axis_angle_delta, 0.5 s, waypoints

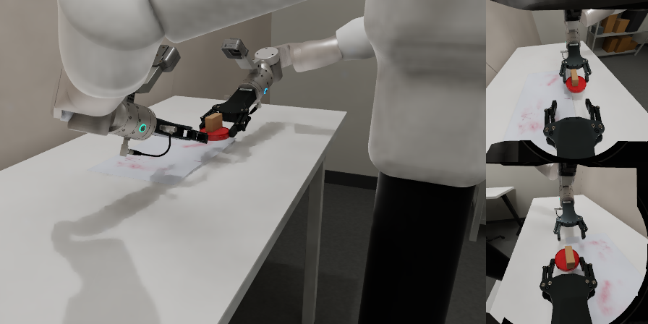R 399 -197 69, 15 91 -38, 99 -16 0, 64. L 430 -113 76, -11 -91 -41, -99 13 0, 72. Camera 30 664 343, 32 -88 -35, -94 -34 0

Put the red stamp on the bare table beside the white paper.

right position: 2.0 0.8 0.5; rotation: -0.11 0.12 0.99 1.4; gripper: 5.0
left position: 0.0 -0.2 0.3; rotation: -0.97 0.23 -0.03 1.6; gripper: 7.2
